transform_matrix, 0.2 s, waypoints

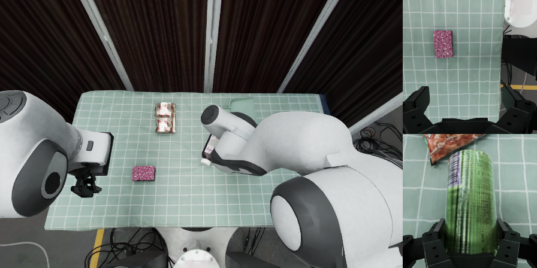R 523 -204 28, 3 -50 -87, -100 -7 0, 56. L 327 255 304, -2 -2 -100, -100 -3 2, 85. Camera 183 -11 888, 41 -1 -91, 2 -100 2
right matrix: 0.058 -0.998 0.034 0.523 -0.865 -0.067 -0.498 -0.204 0.499 0.000 -0.867 0.028; gripper: 0.056
left matrix: 0.033 -0.999 -0.023 0.327 -0.999 -0.033 -0.022 0.255 0.021 0.024 -0.999 0.304; gripper: 0.085

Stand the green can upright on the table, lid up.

right matrix: 0.034 -0.999 0.036 0.521 -0.903 -0.046 -0.427 -0.206 0.428 -0.018 -0.904 0.066; gripper: 0.015
